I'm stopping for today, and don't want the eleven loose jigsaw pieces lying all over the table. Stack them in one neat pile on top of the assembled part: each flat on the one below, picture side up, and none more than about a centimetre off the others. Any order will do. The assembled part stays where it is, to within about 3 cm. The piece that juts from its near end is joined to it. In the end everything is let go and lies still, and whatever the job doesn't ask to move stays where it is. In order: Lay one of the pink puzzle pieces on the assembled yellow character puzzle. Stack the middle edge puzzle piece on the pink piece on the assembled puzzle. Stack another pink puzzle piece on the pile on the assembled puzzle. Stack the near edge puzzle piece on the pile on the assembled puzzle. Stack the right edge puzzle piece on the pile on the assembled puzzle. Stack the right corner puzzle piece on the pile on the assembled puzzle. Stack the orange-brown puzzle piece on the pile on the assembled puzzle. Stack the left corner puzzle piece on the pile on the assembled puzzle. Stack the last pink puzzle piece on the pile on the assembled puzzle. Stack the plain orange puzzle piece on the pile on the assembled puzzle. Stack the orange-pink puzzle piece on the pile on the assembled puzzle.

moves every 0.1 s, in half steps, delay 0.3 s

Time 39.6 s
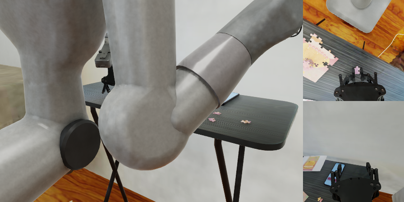C516 R582503427530526592595503468071e503531335 L472557453501600500400501505013e411450480

L612500460500482500500
L589514465498486500500
L564522472498488500500
L532524485498492502500
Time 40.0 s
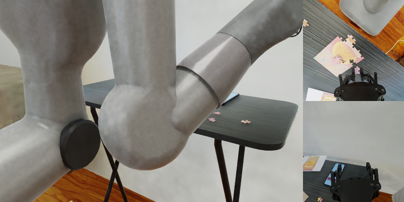C516 R582503427530526592595503468071e503531335 L492552448502600501400502492013e426451478

L514522491
L503514495
L499506496
hold
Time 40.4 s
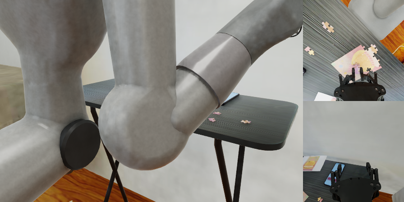C516 R582503427530526592595503468071e503531335 L503556444501600501401501485013e437456474

hold
hold
L500502498
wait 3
R497504496492490502460 L498500498500498500514
R493510495486478503460 L498500498500498500510
R494516489478468503471 L498490500500498500507
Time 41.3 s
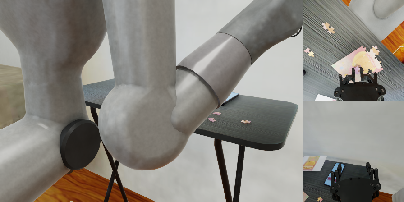C516 R582503427530526592595503468071e504531334 L504557444501600500401501485013e438457473

R490524484472462504490 L498480502
R487530478470458502500 L487460517
R483536477469458500500e598420422 L477446527
R483540477471458496500e591410426 L456438552
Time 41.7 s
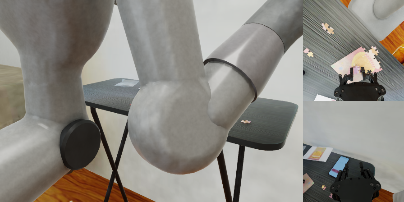C516 R579506426512537592599503486032e516526327 L503556443501600500401501484023e437456474

R484548473468460494500 L436436567
R482548473468458494500 L423446582e401444515
R482540475472458492500e571406477 L422456584e402450508
R483538477473458487500e568398482 L420462586
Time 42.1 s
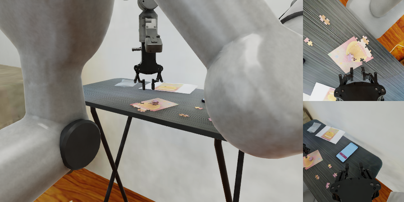C516 R574513422485556582599502517031e535511314 L496546450501600500401501485023e428450476

R486544474470458486500 L418466587
R485542477472458485500 L416472585
R489540476476460483500 L416476585
R487538478477458480500 L434482567
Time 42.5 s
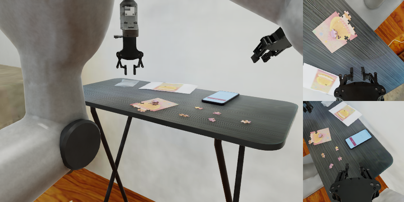C516 R570522417467572561589502546031e549493310 L480538467501600500401501485023e408442478

R487538478479458478500 L450488552e454482485
R490536480481456475500 L475492528e481478490
R492534483482458475500 L492494512
R493536485484456473500
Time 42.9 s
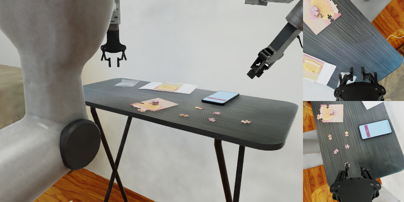C516 R566531412461585536571502570031e558476314 L465534481501600500401501485023e392440477

R489534488488456472500
R488536490490456473500
R485540489491456475500
R488540492492456473500 Le505486497
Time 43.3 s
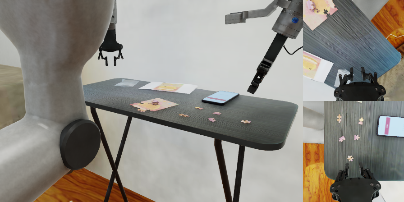C516 R564540407470594514547502588031e562468321 L463534484501600500401501484023e390438476

R489540494494456473500 Le505486497
R489532496497462478500
R491526496498470482500
R495516497499480488500e504486509
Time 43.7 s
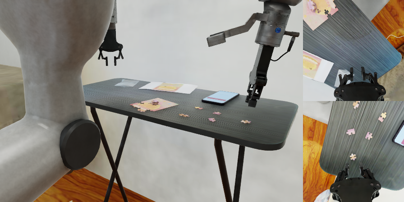C516 R563548405488599501517501598031e564467325 L463533483501600500401501484023e391437475

R492512500499488496500e504482509
hold
hold
hold
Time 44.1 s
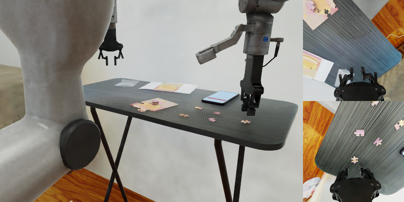C516 R562553404500600499499501600031e564467327 L463533484501600500401501484023e391436475

hold
R498516502
R497530505
R498536500
R498532498
